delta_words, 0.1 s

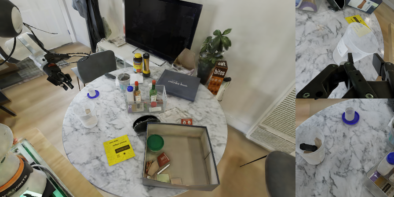R -442 536 627, 69 51 -51, -27 -47 -84, 39. Camera 736, 1 70 71, 100 -1 0

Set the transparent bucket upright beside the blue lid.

R right 29 up 1 near 85 tipaway 17 cw 20 tipright 11 open 1
